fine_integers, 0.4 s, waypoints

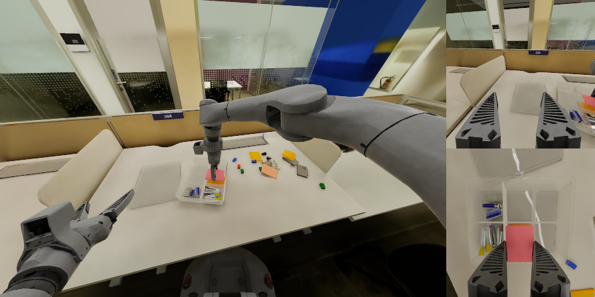R 523 72 83, 0 0 -100, 99 -11 0, 71. L 285 411 234, 86 32 -39, 35 -94 0, 119. Base. Camera 56 27 631, 78 0 -62, 0 -100 0
52273,7178,8326,23345,21002,-6,7096,28510,41063,23396,-24282,-4400,-16017,11920,0,0,0

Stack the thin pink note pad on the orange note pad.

52242,7103,6158,23345,21002,-6,6056,28518,41051,23399,-24289,-4393,-16024,11913,-2,-2,2
